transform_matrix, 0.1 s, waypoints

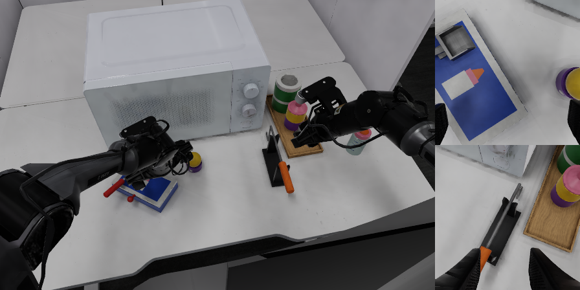R 288 -253 202, 50 21 -84, 37 -93 0, 40. L 320 88 98, 37 5 -93, 35 -93 9, 99. Camera -142 37 796, 58 -12 -80, -19 -98 0
right matrix: 0.778 0.374 0.504 0.288 0.312 -0.927 0.207 -0.253 0.545 -0.004 -0.838 0.202; gripper: 0.040
left matrix: 0.861 0.353 0.365 0.320 0.360 -0.931 0.052 0.088 0.359 0.087 -0.929 0.098; gripper: 0.099

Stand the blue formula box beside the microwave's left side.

right matrix: 0.778 0.374 0.504 0.288 0.310 -0.927 0.209 -0.252 0.546 -0.006 -0.838 0.202
left matrix: 0.718 0.653 0.239 0.309 0.635 -0.756 0.158 0.096 0.284 0.038 -0.958 0.102; gripper: 0.100
